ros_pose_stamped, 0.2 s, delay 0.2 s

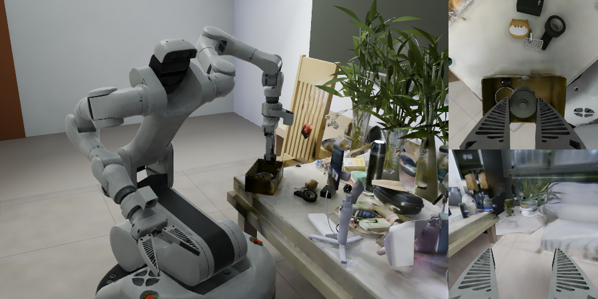R 336 -267 174, 93 -2 -38, -2 -100 0, 119. L -76 556 142, 0 -1 -100, 48 -88 1, 53. Base. Camera 1149 -857 846, -69 64 -34, 68 73 0
right_pose: {position: {x: 0.3358, y: -0.2669, z: 0.1742}, orientation: {x: 0.830, y: -0.009, z: 0.557, w: 0.004}}
right_gripper: {position: 0.1191}
left_pose: {position: {x: -0.0761, y: 0.5563, z: 0.1415}, orientation: {x: 0.969, y: 0.246, z: -0.001, w: 0.005}}
left_gripper: {position: 0.0531}
base: {forward: 0.0000, left: 0.0000, turn_left: 0.000}

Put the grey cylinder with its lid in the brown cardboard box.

right_pose: {position: {x: 0.3358, y: -0.2669, z: 0.1743}, orientation: {x: 0.830, y: -0.009, z: 0.557, w: 0.004}}
left_pose: {position: {x: -0.0774, y: 0.5562, z: 0.1205}, orientation: {x: 0.969, y: 0.246, z: -0.001, w: 0.005}}
left_gripper: {position: 0.0479}
